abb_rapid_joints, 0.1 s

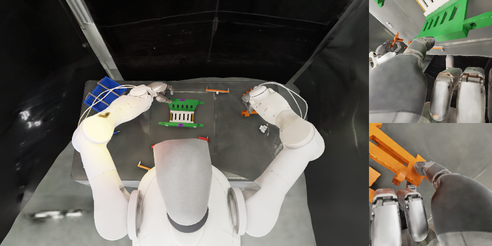R joints 116 -41 -64 72 -78 17 4, 491 -367 82, -31 -25 -92, -95 2 31, 4, tips -41 -87 193, -41 -97 192, -25 -77 96, -5 -80 91, 13 -87 82. L joints 101 -25 -44 67 -43 -6 7, 563 63 128, -11 -50 -86, 99 -4 -10, 34, tips -47 74 196, -45 117 197, -25 77 98, -4 79 93, 14 85 83. Camera 47 2 1210, 32 -1 -95, -3 -100 0
T_ROB_R: MoveAbsJ [115.9,-40.6,-64.0,72.1,-78.1,17.5,4.2], vmax, fine, tool0;
T_ROB_R: g_MoveTo 4.0;
T_ROB_R: Set_thumb [-41.5,-87.0,192.8];
T_ROB_R: Set_index [-40.5,-97.2,191.9];
T_ROB_R: Set_middle [-25.5,-77.5,96.4];
T_ROB_R: Set_ring [-5.3,-80.4,90.8];
T_ROB_R: Set_little [12.9,-86.6,81.5];
T_ROB_L: MoveAbsJ [100.5,-24.7,-43.9,67.0,-42.9,-6.0,7.1], vmax, fine, tool0;
T_ROB_L: g_MoveTo 34.2;
T_ROB_L: Set_thumb [-47.1,73.6,196.4];
T_ROB_L: Set_index [-45.5,117.1,196.5];
T_ROB_L: Set_middle [-25.3,77.1,98.0];
T_ROB_L: Set_ring [-4.1,79.2,93.2];
T_ROB_L: Set_little [14.4,84.7,82.5];

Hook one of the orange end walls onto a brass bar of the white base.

T_ROB_R: MoveAbsJ [116.4,-40.6,-64.2,72.2,-78.2,17.8,4.3], vmax, fine, tool0;
T_ROB_R: g_MoveTo 0.0;
T_ROB_R: Set_thumb [-41.6,-86.8,193.0];
T_ROB_L: g_MoveTo 36.7;
T_ROB_L: Set_thumb [-46.9,74.1,196.3];
T_ROB_L: Set_index [-45.2,116.3,196.3];
